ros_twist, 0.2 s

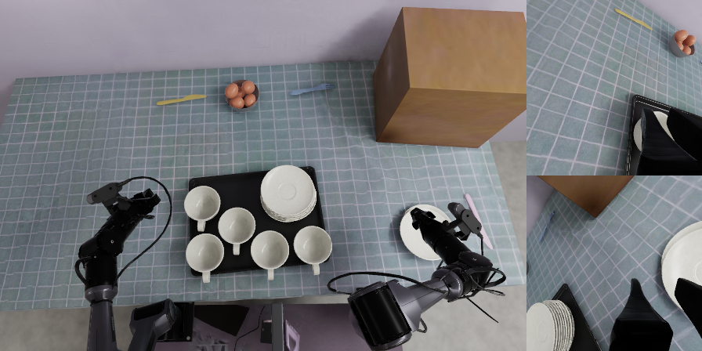R 201 -399 151, 69 1 -72, -54 -65 -53, 38. L 289 309 195, 73 -13 -67, 21 -89 40, 19. Camera -7 5 1033, 37 0 -93, -5 -100 -2

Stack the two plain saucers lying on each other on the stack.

right_twist: {linear: {x: -0.111, y: -0.088, z: -0.032}, angular: {x: -0.02, y: 0.02, z: -0.59}}
right_gripper: {position: 0.039}
left_twist: {linear: {x: 0.000, y: 0.000, z: 0.000}, angular: {x: 0.00, y: 0.00, z: 0.00}}
left_gripper: {position: 0.020}
